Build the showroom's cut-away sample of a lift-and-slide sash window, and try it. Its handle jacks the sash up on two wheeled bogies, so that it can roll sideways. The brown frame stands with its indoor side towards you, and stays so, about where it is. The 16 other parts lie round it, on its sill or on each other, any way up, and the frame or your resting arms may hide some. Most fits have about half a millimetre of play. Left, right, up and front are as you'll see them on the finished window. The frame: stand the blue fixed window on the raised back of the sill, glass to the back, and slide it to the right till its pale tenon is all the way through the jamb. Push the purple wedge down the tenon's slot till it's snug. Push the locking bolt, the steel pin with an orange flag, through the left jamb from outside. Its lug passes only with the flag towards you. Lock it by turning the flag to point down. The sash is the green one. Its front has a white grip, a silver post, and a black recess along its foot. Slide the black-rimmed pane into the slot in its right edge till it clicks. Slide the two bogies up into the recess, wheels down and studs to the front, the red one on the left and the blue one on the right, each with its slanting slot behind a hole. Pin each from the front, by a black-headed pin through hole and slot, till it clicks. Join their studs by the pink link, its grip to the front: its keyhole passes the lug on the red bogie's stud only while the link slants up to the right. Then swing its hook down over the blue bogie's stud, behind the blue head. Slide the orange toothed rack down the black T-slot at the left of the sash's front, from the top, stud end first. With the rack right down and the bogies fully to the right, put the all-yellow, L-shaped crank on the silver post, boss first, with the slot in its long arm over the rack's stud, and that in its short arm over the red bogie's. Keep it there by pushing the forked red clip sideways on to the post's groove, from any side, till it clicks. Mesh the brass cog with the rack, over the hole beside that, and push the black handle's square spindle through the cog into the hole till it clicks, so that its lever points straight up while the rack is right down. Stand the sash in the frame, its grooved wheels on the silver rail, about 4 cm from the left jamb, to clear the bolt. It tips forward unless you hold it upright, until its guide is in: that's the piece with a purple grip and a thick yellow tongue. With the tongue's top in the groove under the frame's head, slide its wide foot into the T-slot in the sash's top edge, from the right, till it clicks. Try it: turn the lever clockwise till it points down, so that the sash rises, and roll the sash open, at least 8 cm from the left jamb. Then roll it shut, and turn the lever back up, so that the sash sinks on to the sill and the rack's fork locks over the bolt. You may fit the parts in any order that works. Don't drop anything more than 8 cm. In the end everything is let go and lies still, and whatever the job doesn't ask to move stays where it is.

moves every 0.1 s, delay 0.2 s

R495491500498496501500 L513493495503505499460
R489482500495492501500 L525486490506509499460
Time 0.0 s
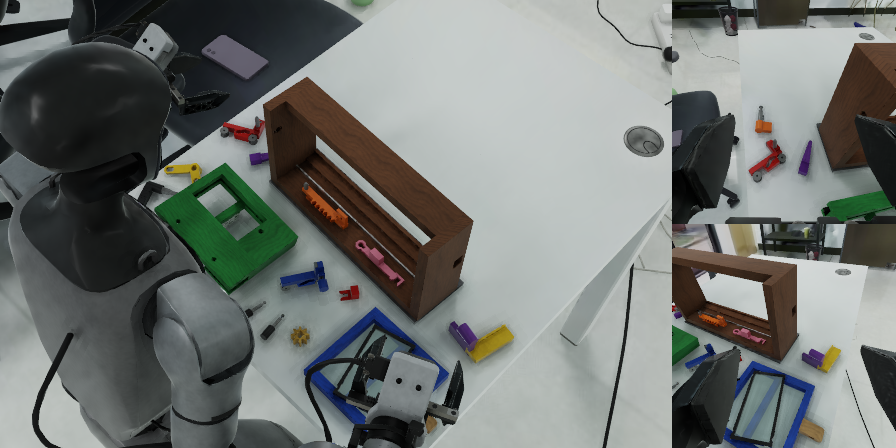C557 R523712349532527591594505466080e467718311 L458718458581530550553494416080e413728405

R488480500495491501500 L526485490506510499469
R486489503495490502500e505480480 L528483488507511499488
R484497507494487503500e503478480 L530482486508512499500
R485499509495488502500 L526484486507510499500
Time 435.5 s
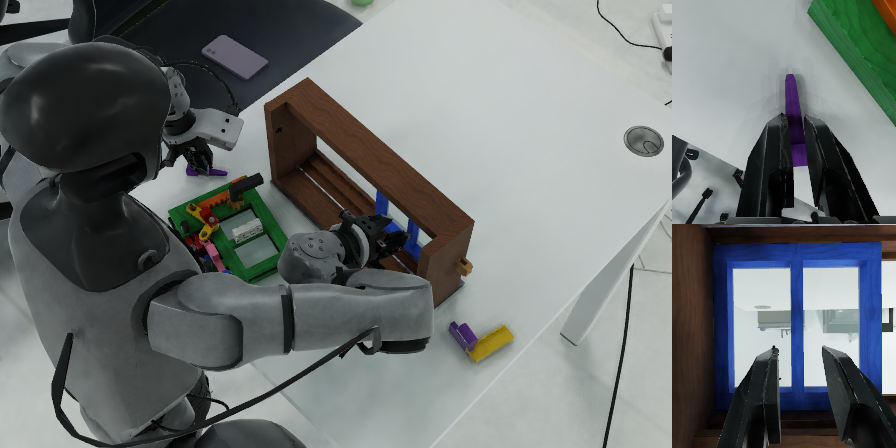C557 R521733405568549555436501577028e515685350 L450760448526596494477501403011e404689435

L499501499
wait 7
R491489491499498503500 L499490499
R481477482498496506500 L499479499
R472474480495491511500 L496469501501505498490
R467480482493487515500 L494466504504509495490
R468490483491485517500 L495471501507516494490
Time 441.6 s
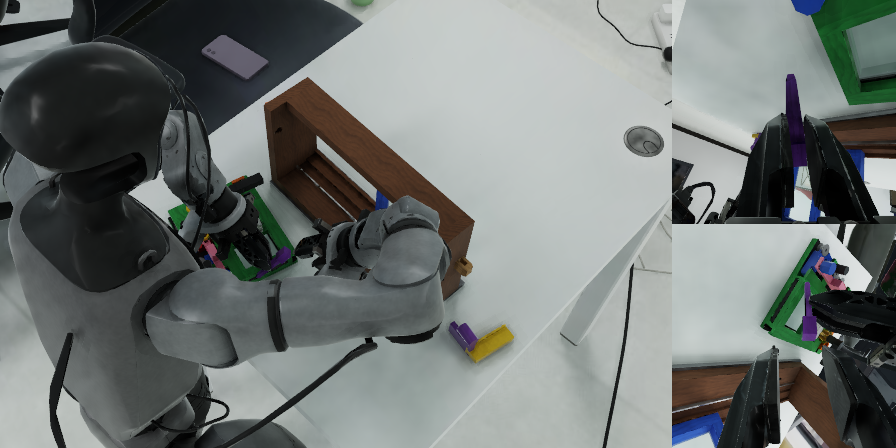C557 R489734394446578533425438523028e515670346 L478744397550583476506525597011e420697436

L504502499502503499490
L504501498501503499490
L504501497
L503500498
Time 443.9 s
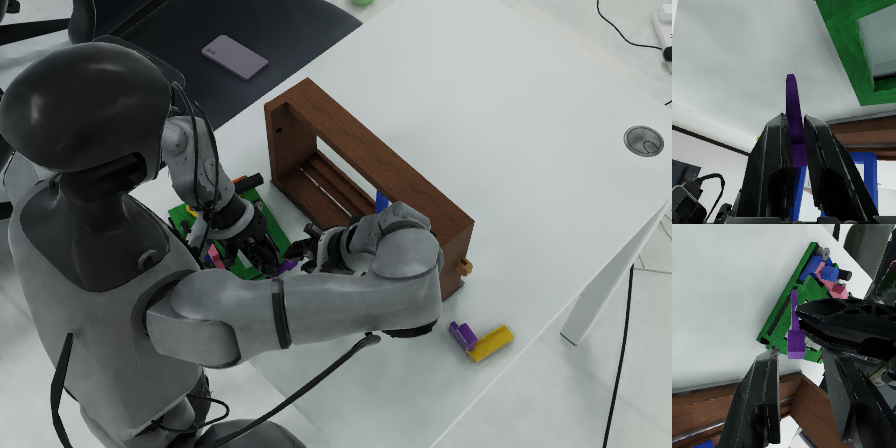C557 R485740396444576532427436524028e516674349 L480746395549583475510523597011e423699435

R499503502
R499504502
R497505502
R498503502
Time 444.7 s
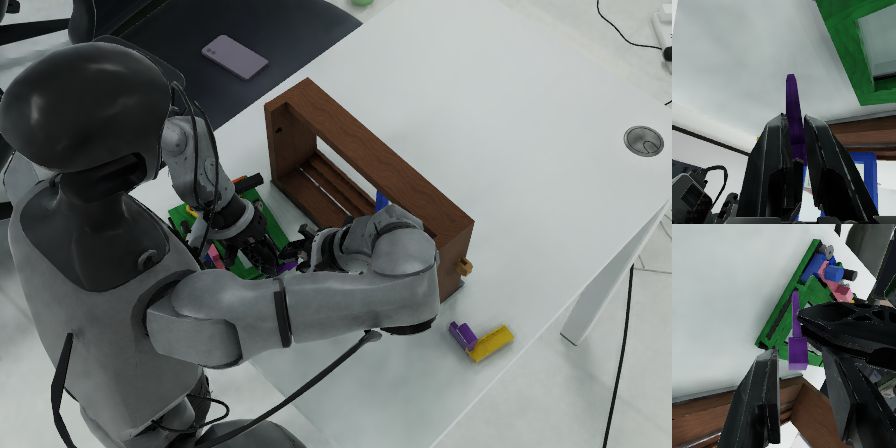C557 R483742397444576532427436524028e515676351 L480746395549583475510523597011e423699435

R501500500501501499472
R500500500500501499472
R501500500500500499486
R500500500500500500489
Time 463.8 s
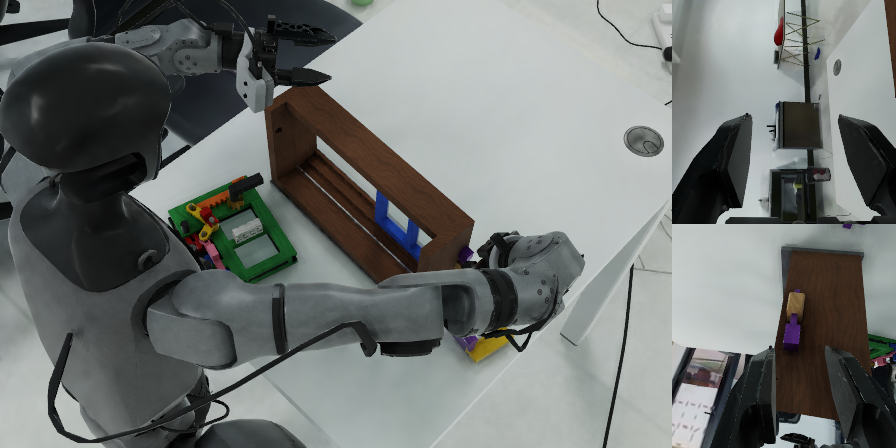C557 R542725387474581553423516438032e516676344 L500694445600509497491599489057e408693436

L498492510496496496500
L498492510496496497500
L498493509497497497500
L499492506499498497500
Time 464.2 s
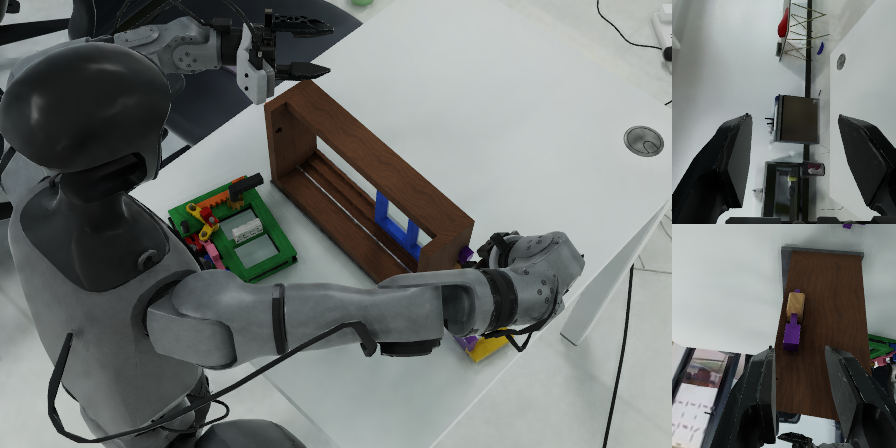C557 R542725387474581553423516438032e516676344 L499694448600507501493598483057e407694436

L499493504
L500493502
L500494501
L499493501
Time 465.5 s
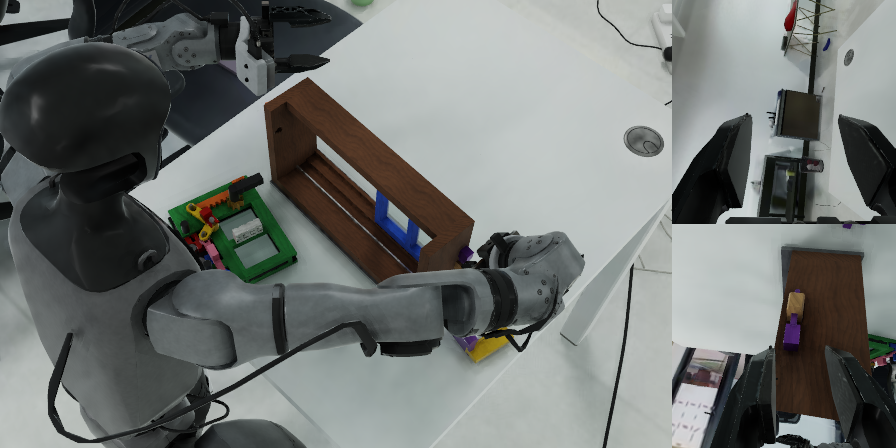C557 R542725387474581553423516438032e516676344 L498692453600504506498597477057e407694435

L487511534481486496500
L486514533481486496500
L485518532481486496500
L484520530481486497500
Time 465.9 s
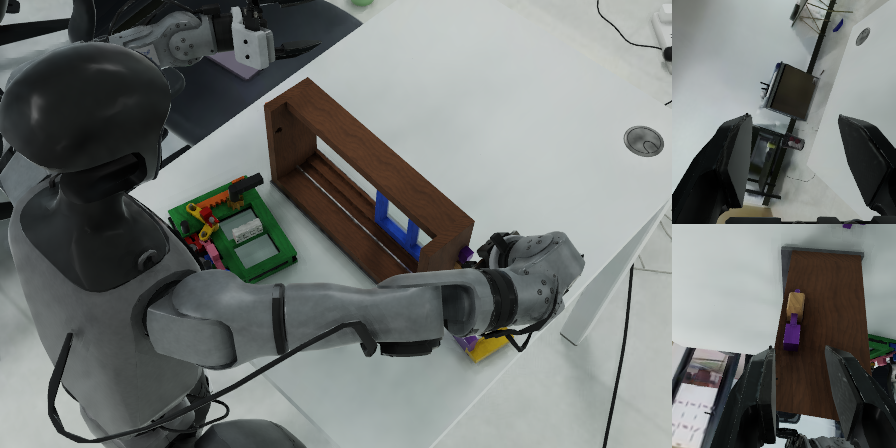C557 R542725387474581553423516438032e516676344 L495695465597503523508590457057e406696435

L484523528481487497500
L483526525481487498500
L483529522481488498500
L483531520480488499500
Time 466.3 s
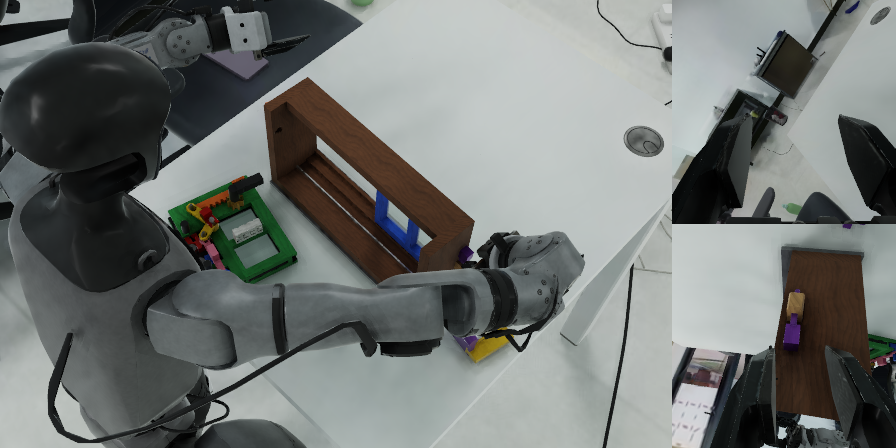C557 R542725387474581553423516438032e516676344 L489703475592507537519577439057e405698434

L483533517480488499500
L483535515480489499500e501514494
L483538510480489499500e501515493
L483538508480490500500
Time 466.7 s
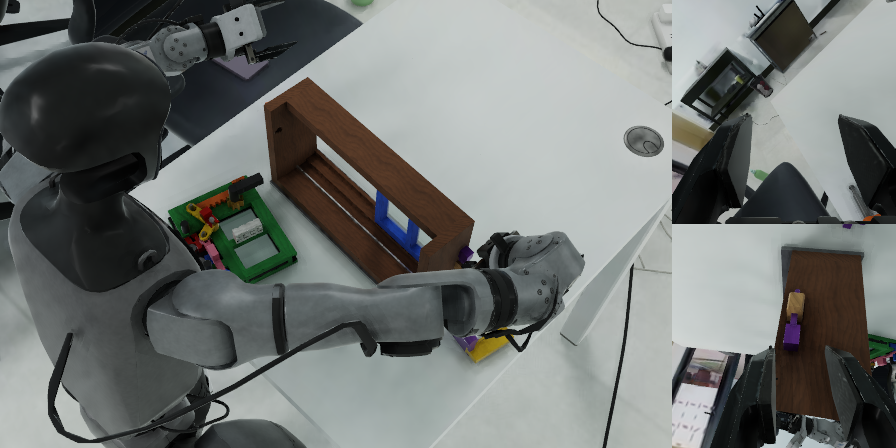C557 R542725387474581553423516438032e516676344 L484714482586516548530560426057e405702432

L484538504480491500500
L486541501479491500500
L491529498486495501500
L491528496486495501500
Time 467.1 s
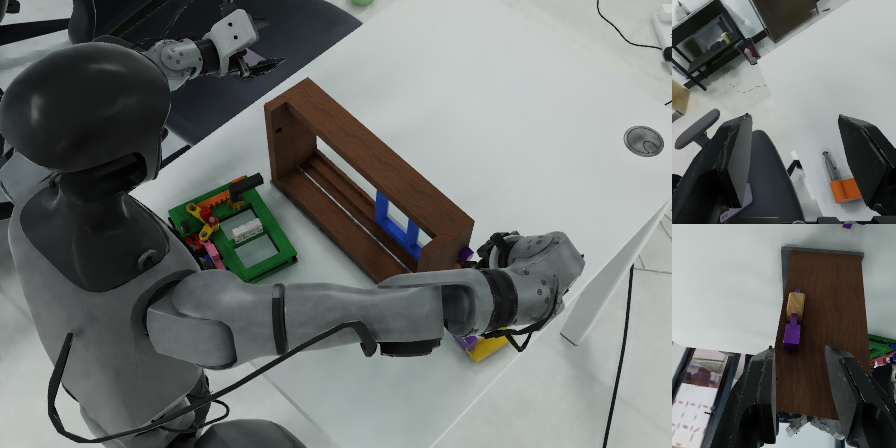C557 R542725387474581553423516438032e516676344 L478727485580529553540541418057e405706430

L490534493484495501500
L492528494487496501500
L493527492487496501500
L493527490487496501500
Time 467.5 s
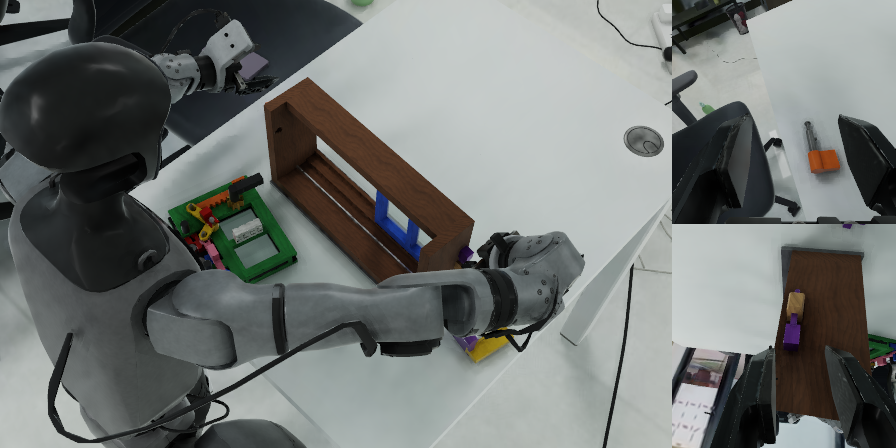C557 R542725387474581553423516438032e516676344 L474738484575539553547525415057e405708429

L493530488486496501500
L496519492491498501500
L497516492493499501500
L497515492493499501500
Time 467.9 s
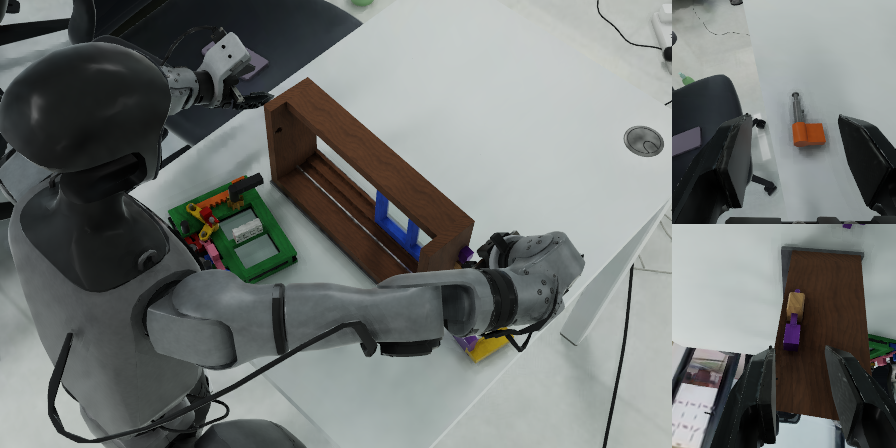C557 R542725387474581553423516438032e516676344 L472746481572547551551513415057e405710427

L497516491493500501500
L497514491494500501500
L498513491494500501500
L499511492495500501500
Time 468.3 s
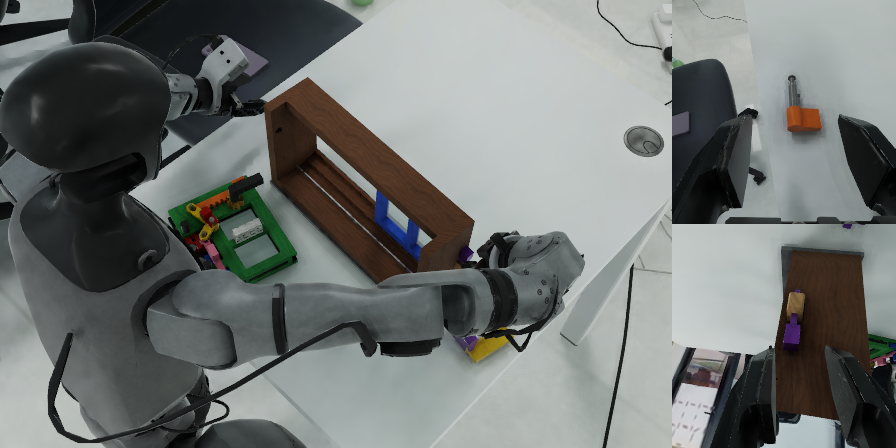C557 R542725387474581553423516438032e516676344 L471750480571551549554507416057e405711427

L499511492495500501500
L499511492495500501500e502506496
L499510493496501501500e502506496
L499507495
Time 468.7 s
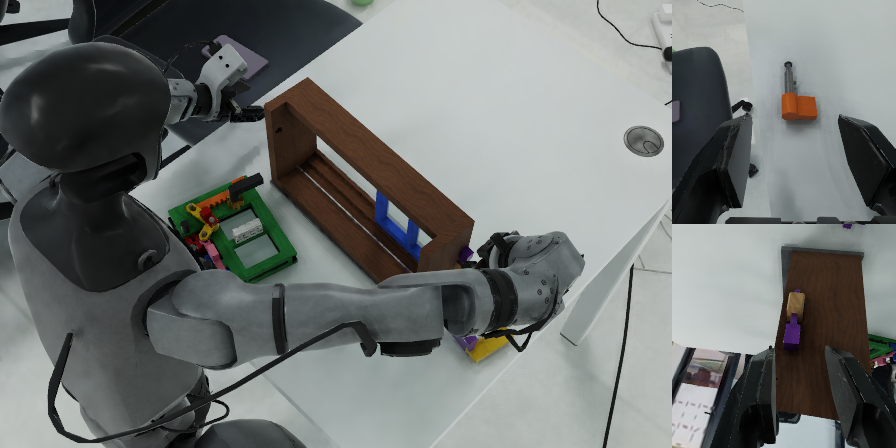C557 R542725387474581553423516438032e516676344 L470753478570554547555501417057e405712426

L499504497
L500504496
L500504496
L500504496
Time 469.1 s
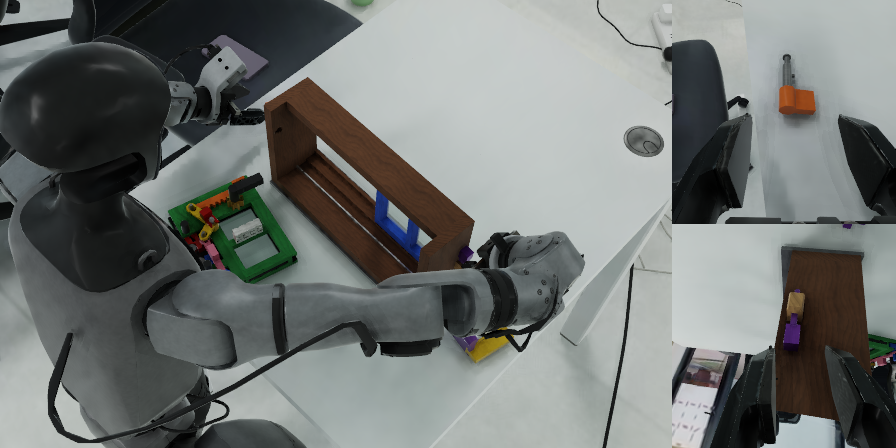C557 R542725387474581553423516438032e516676344 L470754478570554547556499417057e406713425

L500504496
L501502497
L501501498
hold
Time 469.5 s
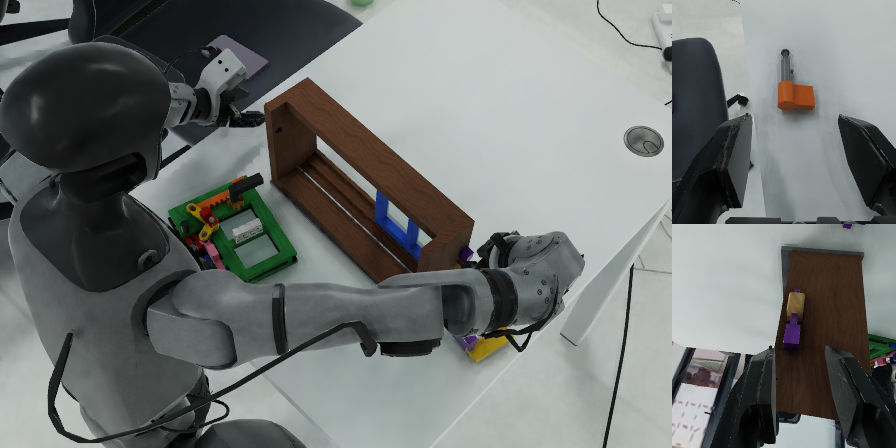C557 R542725387474581553423516438032e516676344 L469755477570555546555500417057e406713425

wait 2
L506505504
L511508507
L510510509
L506510509
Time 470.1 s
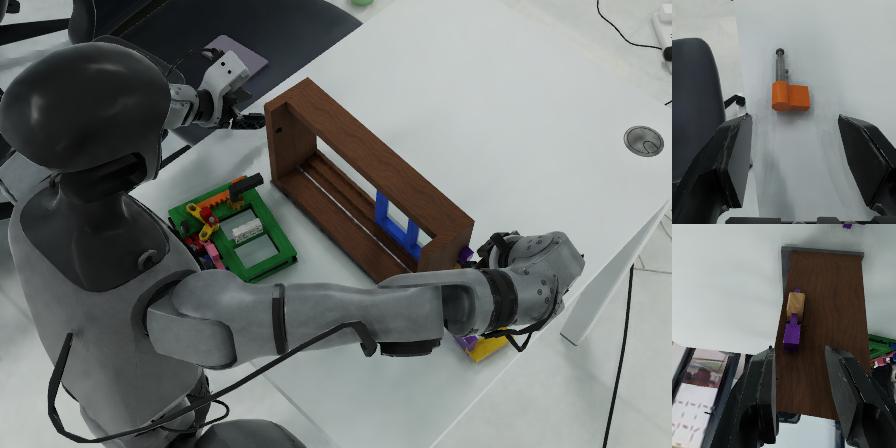C557 R542725387474581553423516438032e516676344 L471756477570555545554499416057e407714425

L505508507
L505506506
L504505505
L505505505
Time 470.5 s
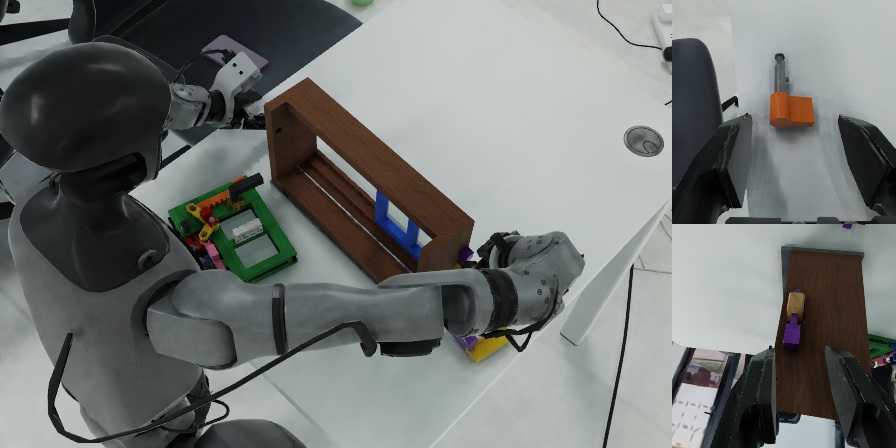C557 R542725387474581553423516438032e516676344 L475759479570555545555499416057e413714426

L505504505
L503503504
L502502503
L503502502
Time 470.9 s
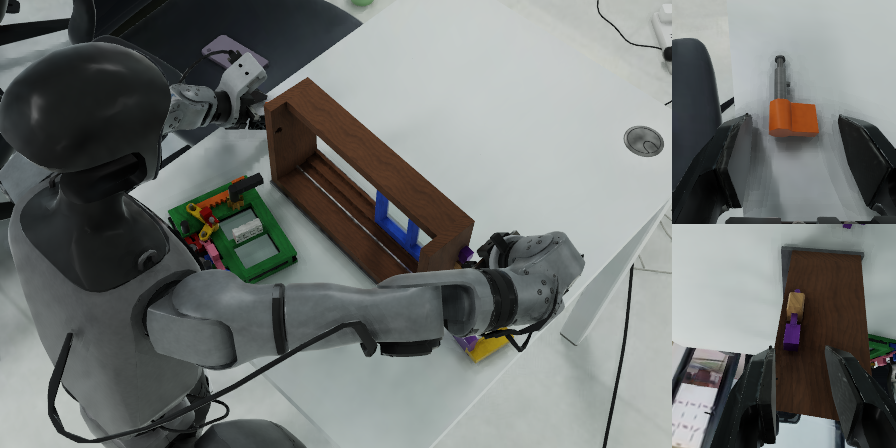C557 R542725387474581553423516438032e516676344 L476760481570556545555499416057e417714426

L503500502
hold
L501500500500500501460
L501500500500500501460
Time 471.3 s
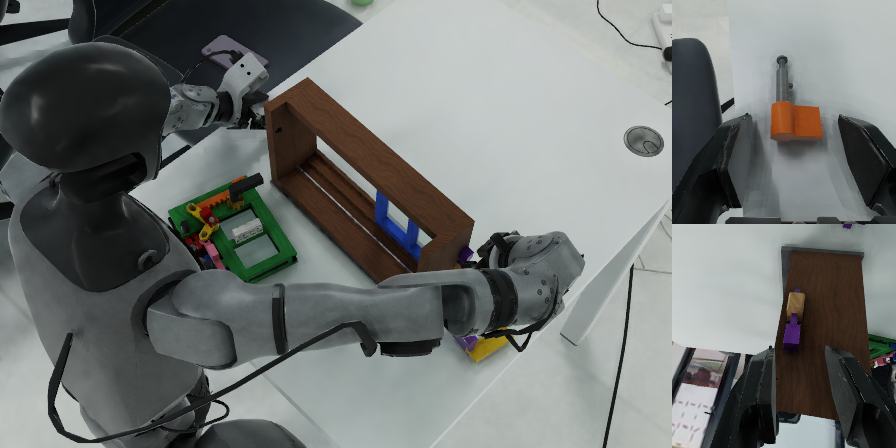C557 R542725387474581553423516438032e516676344 L477761481570555545555499417057e419714427

L501500500500500501460
L501500500500500500469
L500500500500500500469
L500500500500500500469
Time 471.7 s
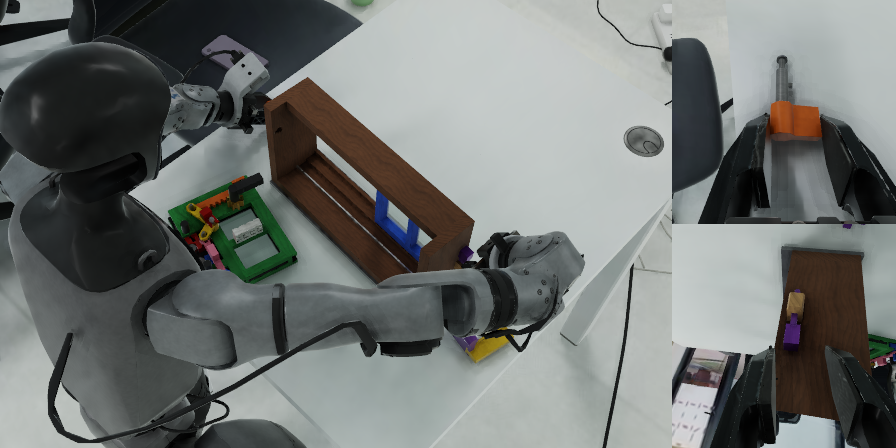C557 R542725387474581553423516438032e516676344 L477761481570556545555500416032e418714427

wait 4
L500489500
L500478500
L496480498500506496490
L493489497500511493490
L488495495501515492490
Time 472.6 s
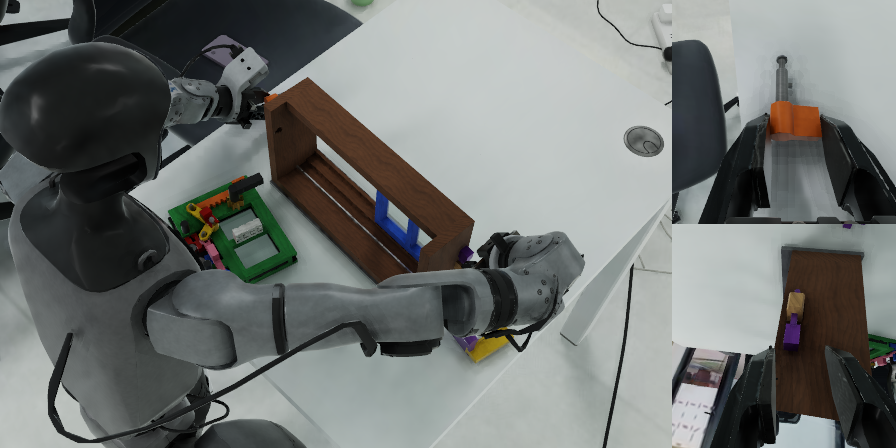C557 R542725387474581553423516438032e516676344 L476757481569556545554501416032e416713427

L485495494502516493490
L482495489503518495490
L481495485503519496490
L478496481504520498490
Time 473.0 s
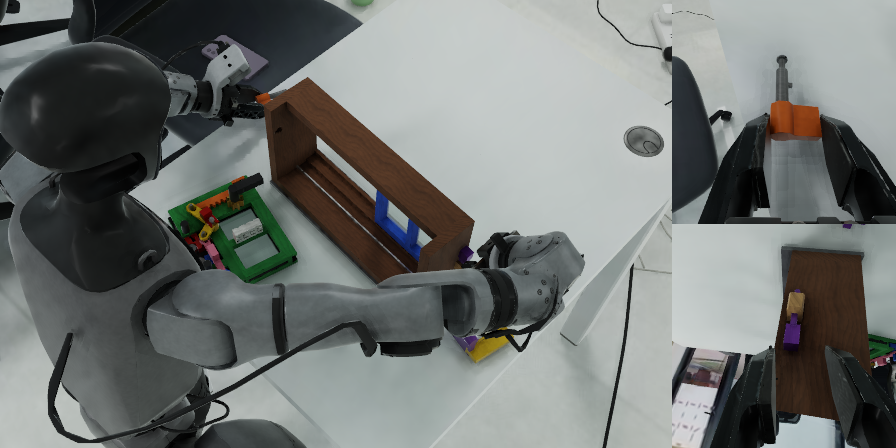C557 R542725387474581553423516438032e516676344 L472756479581551531538496407032e412712428

L477497478503520500490
L475498474503521502490
L474498472503520503490
L475499472502519503490
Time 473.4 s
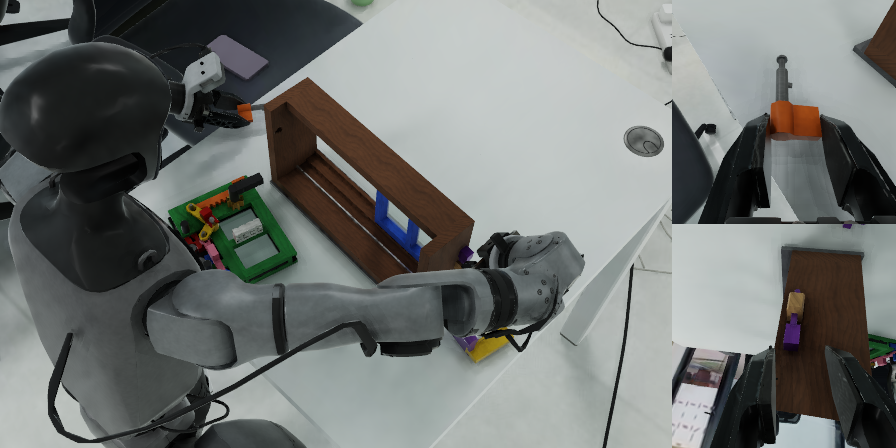C557 R542725387474581553423516438032e516676344 L464755472586549511514499401032e407711427

L480498475502516503490
L483498480501513502490
L488499488501508501490
L490499491501506501490
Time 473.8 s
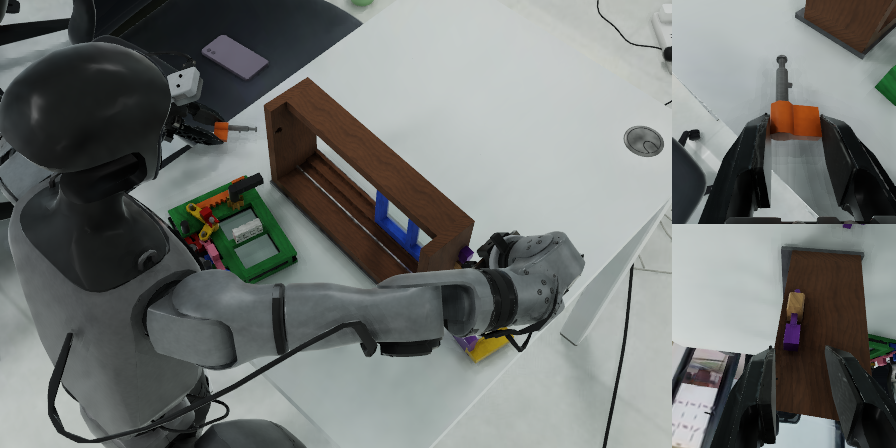C557 R542725387474581553423516438032e516676344 L456755463585553493492500400032e401709426

L488500493501504502490
L488501492500504503490
L491499494500504502490
L491500495500503501490
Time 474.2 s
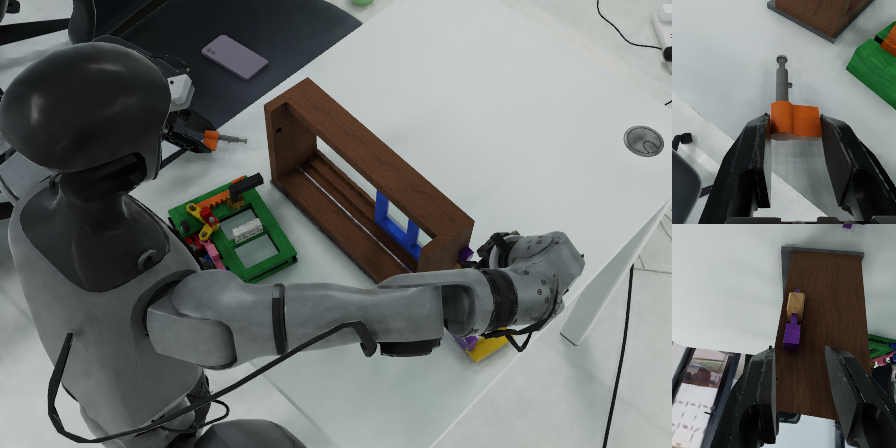C557 R542725387474581553423516438032e516676344 L452755459583555486483501401032e399708426

L490500495500503501490
L490500495501503501490
L490500496501503502490
L493500498
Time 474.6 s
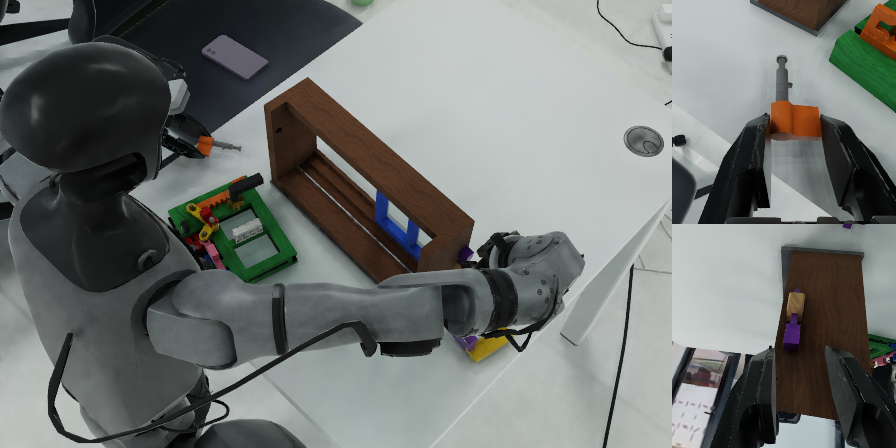C557 R542725387474581553423516438032e516676344 L450756456581556482478500402032e397708425

L495500500
L496500501
L496500501
L496500501
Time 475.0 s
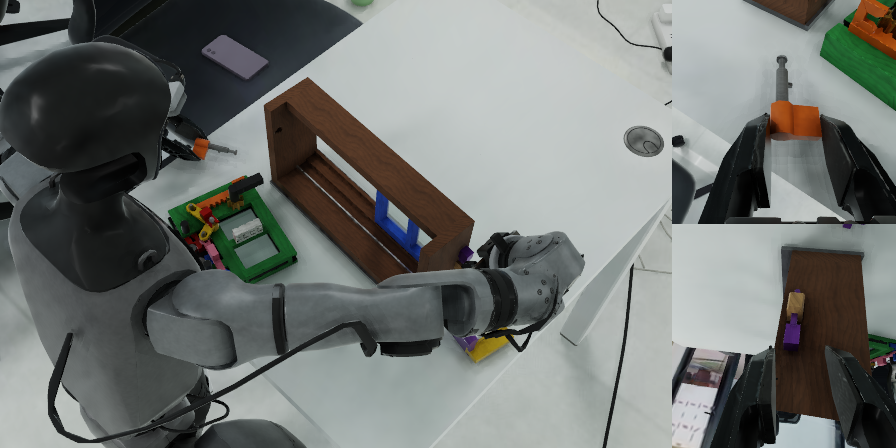C557 R542725387474581553423516438032e516676344 L449756455580557480475500403032e397707425

L496500502
L498498502
L498498502
L499499501
hold
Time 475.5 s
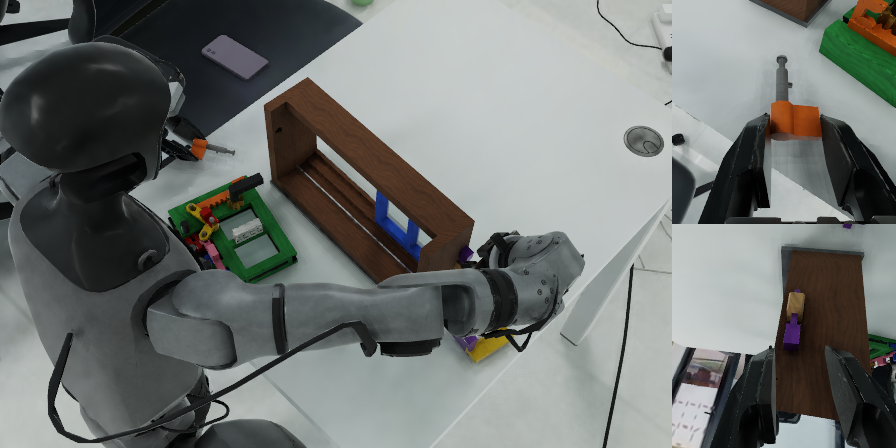C557 R542725387474581553423516438032e516676344 L448756455579558480475501403032e396707425

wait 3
L501504500
L501508500
L500510500
L498511499
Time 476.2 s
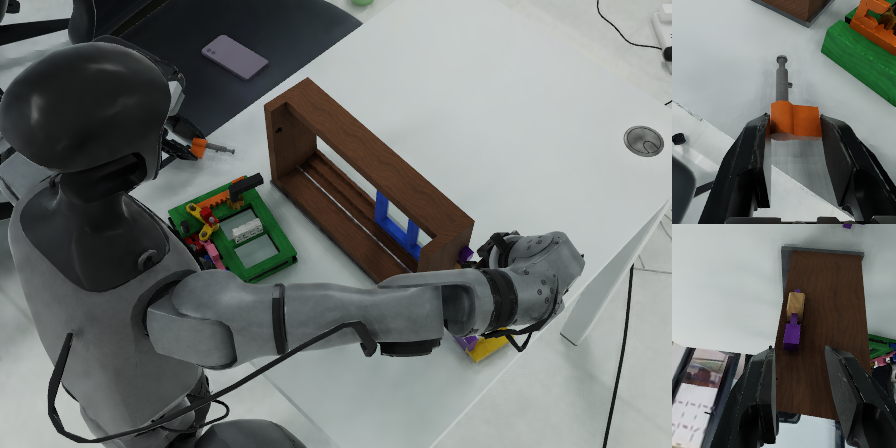C557 R542725387474581553423516438032e516676344 L448756456580557481477501403032e396708425

L498508498
L499508498
L499508498
L499508498
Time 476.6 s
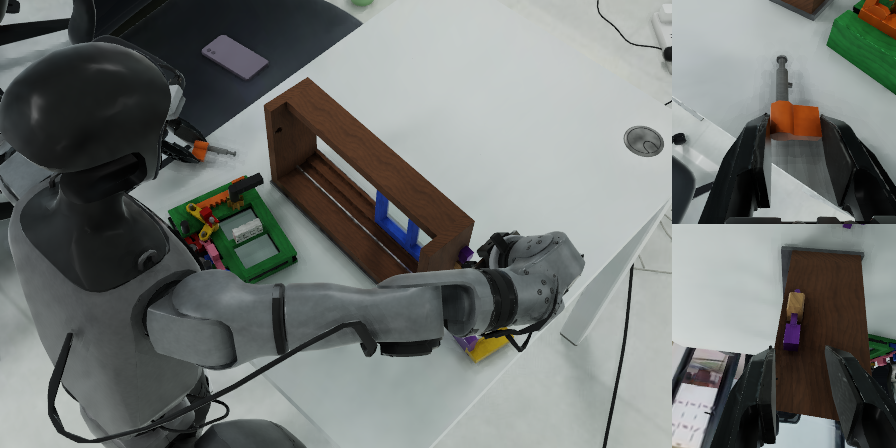C557 R542725387474581553423516438032e516676344 L448758456580556482477501403032e399710425

L498508498
L499506497
L499504497
L499503497
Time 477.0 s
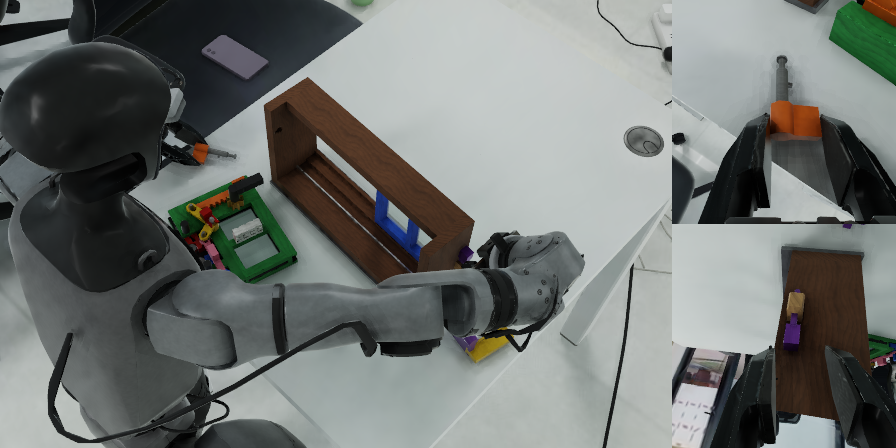C557 R542725387474581553423516438032e516676344 L448760456581556482477501403032e401711425

L500502497
L499502497
L500502497
L499502498
L499502499
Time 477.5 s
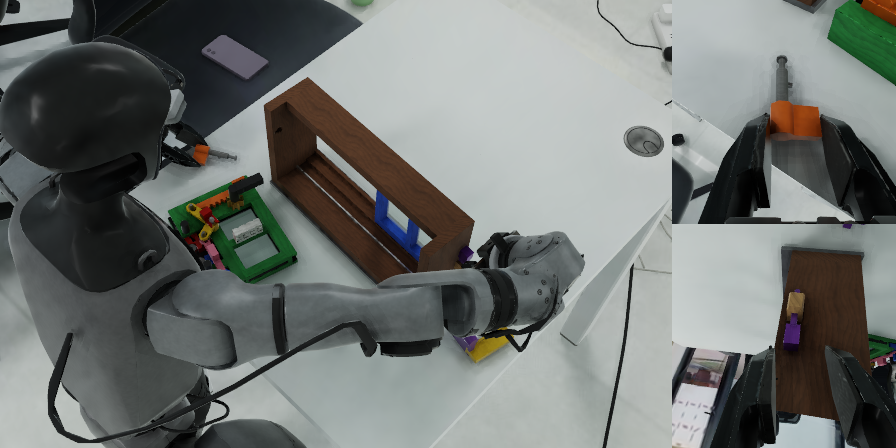C557 R542725387474581553423516438032e516676344 L448760456580556481476501403032e401711425

hold
L499501500500500500514
L500500500500500500511
L495496501500500500509
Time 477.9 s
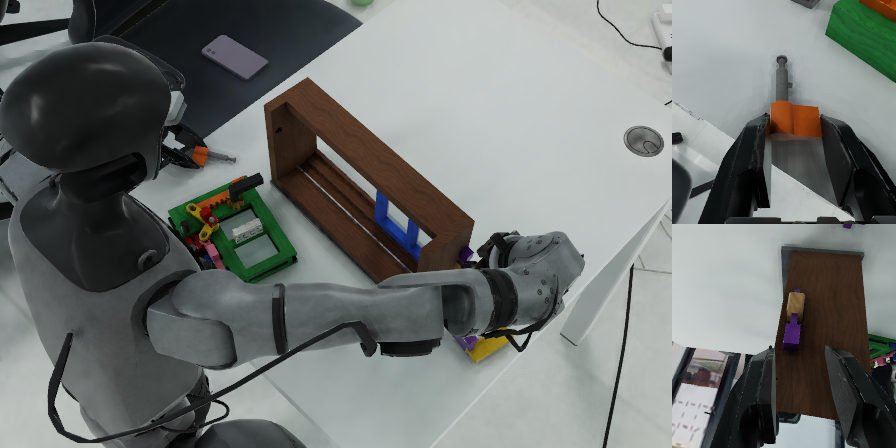C557 R542725387474581553424516438032e516676344 L448761455580557481476501403032e401711425

L490491502
L483487504
L481483505
L488488504
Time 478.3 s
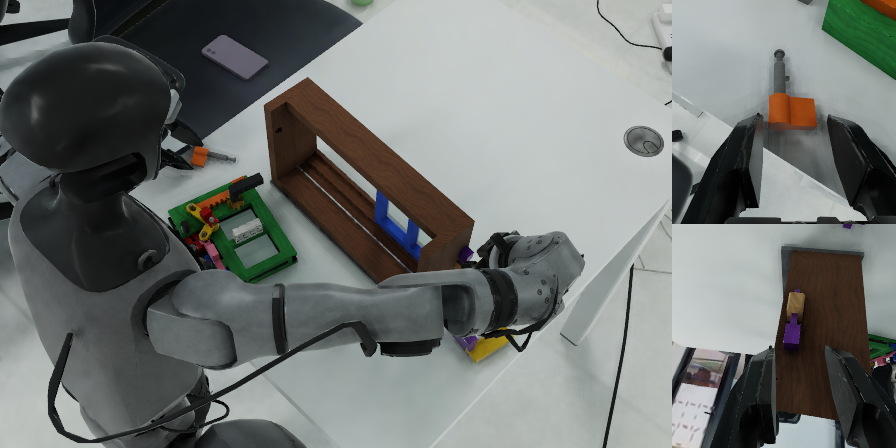C557 R542725387474581553424516438032e516676344 L445760456579558480475500403042e400710425

L496492503
L500497502
L500498501
L500498502
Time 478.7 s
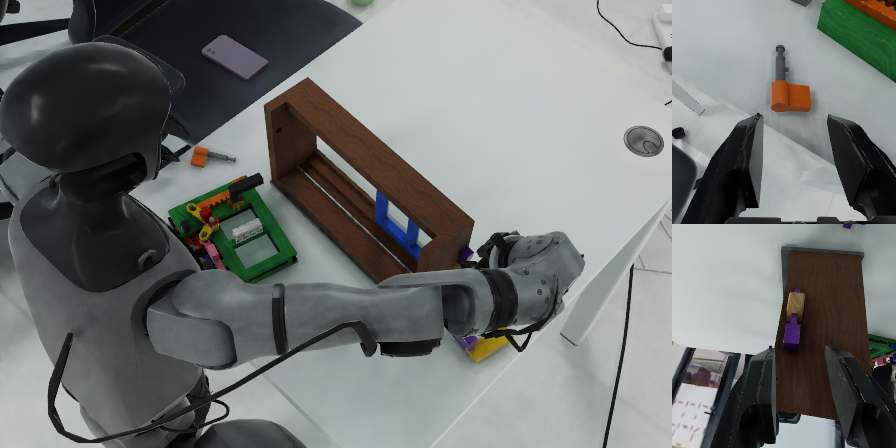C557 R542725387474581553424516438032e516676344 L441757457579558480475500403042e397708425

L501498501
hold
hold
hold
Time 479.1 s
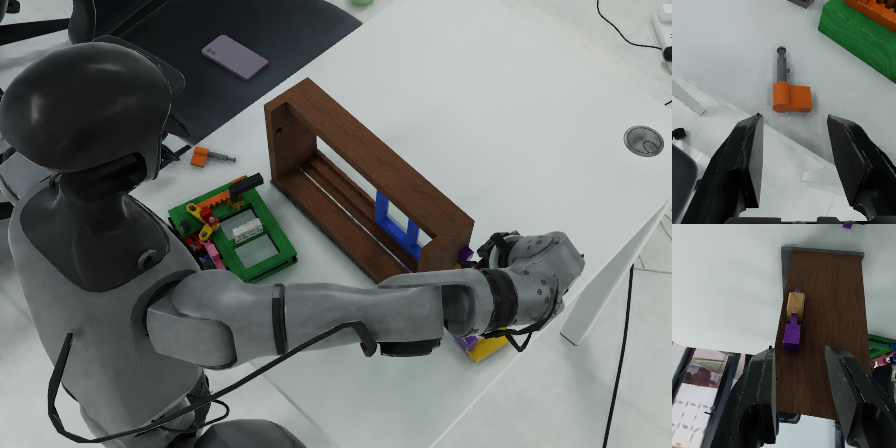C557 R542725387474581553424516438032e516676344 L441756457579558480475500403042e397708425

hold
hold
L496492501501500506516
L492483502503500512516
L497481500503500518508
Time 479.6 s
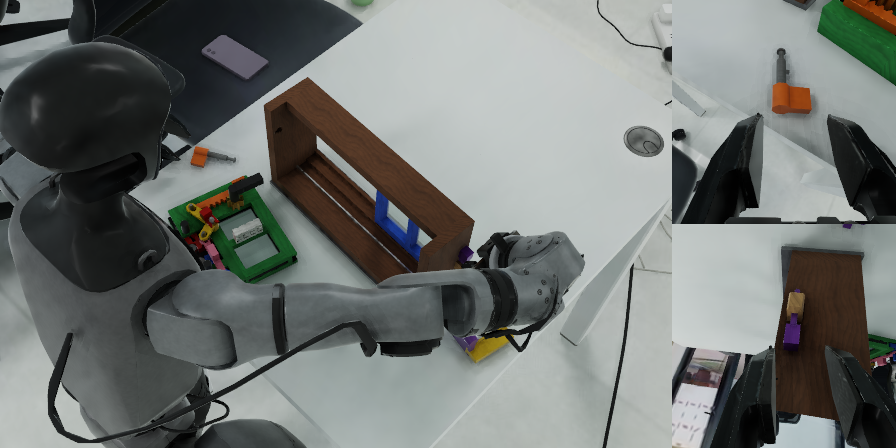C557 R542725387474581553424516438032e516676344 L441756457579558480476500403046e396706425

L506485497503500518500
L509490496503500520500
L507493496503500521500
L506496497503500522500
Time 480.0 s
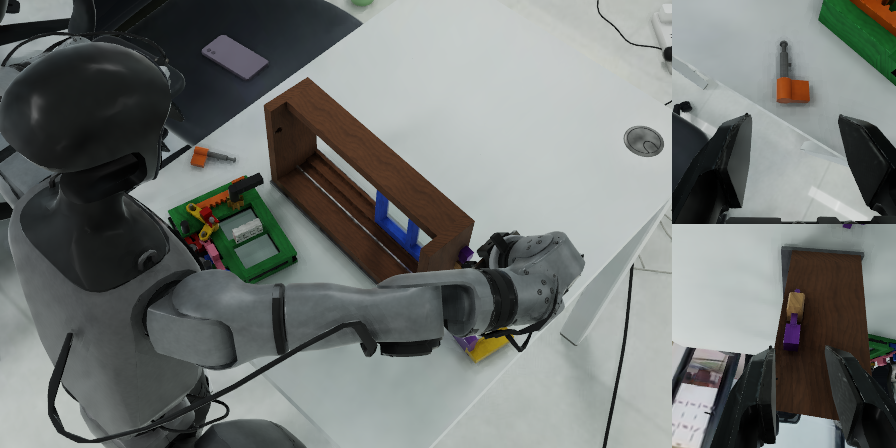C557 R542725387474581553424516438032e516676344 L439749458565574484475501403057e390695426

L504498498504499523500
L503501499505499523500
L501503500505499524500
L499507501504499519500
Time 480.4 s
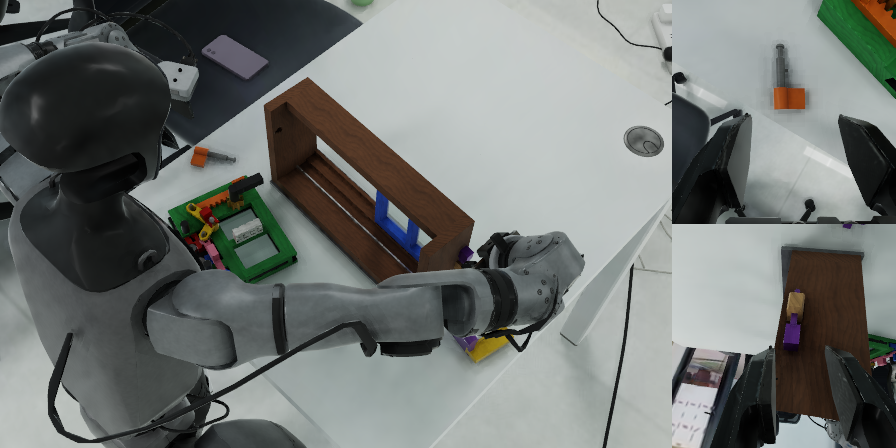C557 R542725387474581553424516438032e516676344 L443746457546588488474500403057e392690429

L498510501503499515500
L497510502503499511500
L501507504504499509500
L501506504504499508500
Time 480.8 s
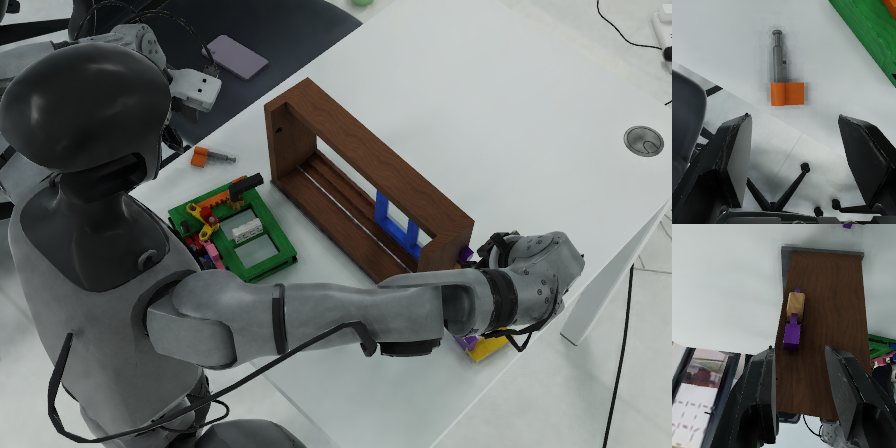C557 R542725387474581553424516438032e516676344 L444748456527596491475498403057e398691432

L502504504504500506500
L500502504503500503500
L501500505
L502498505
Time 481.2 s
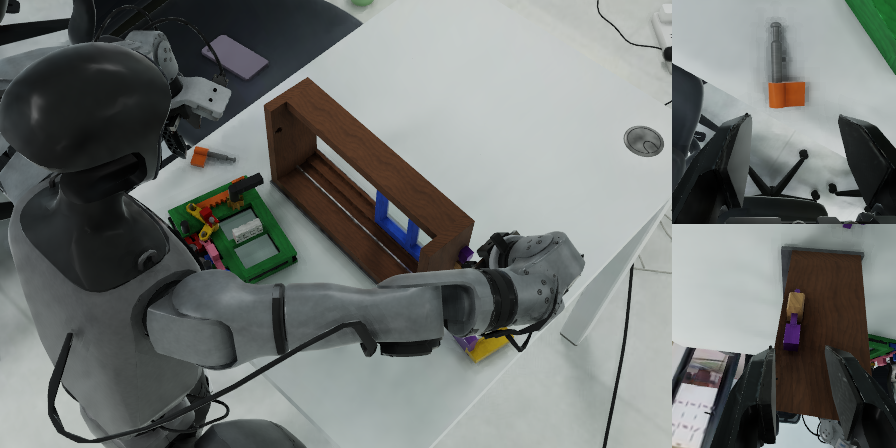C557 R542725387474581553424516438032e516676344 L444751455519598494475498403057e401693434

L502498505
L502498505
L502498505
L502498504
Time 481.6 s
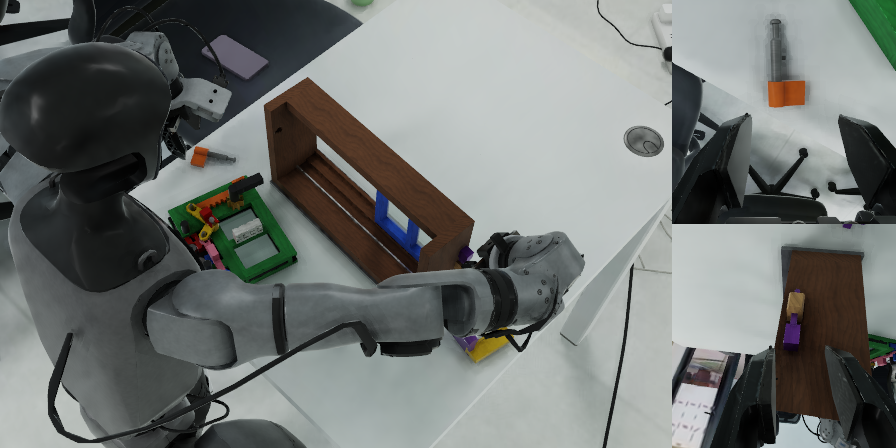C557 R542725387474581553424516438032e516676344 L444751455518598494475498403057e401693434

L502498502
L501498501
hold
hold
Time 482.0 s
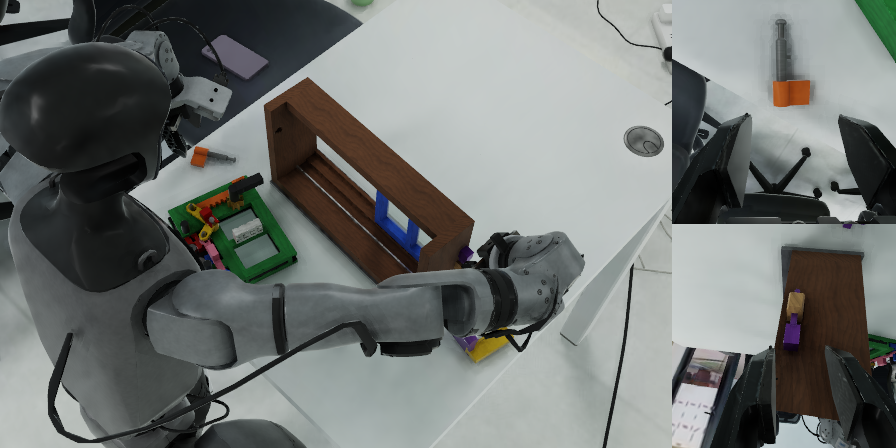C557 R542725387474581553424516438032e516676344 L444751456518598495475500403057e401693434

hold
hold
L501508500
L502515500
L502518500
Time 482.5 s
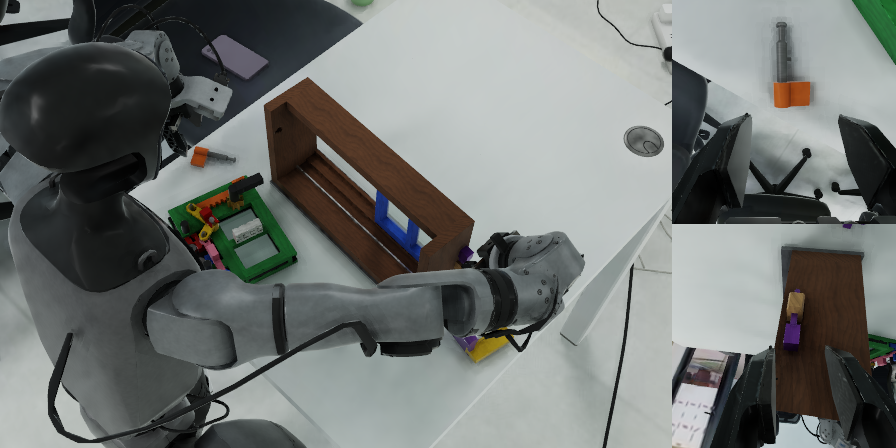C557 R542725387474581553424516438032e516676344 L444751456519598495475500403057e401693434

L501516500
L500514500
L500512499
L500510499
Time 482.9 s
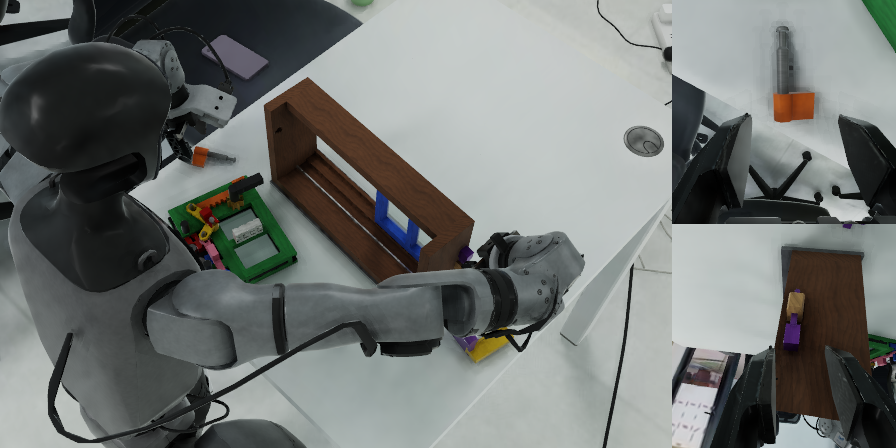C557 R542725387474581553424516438032e516676344 L446755456519598495475500403057e403696433

L500510499
L500511499
L499508499
L499506499
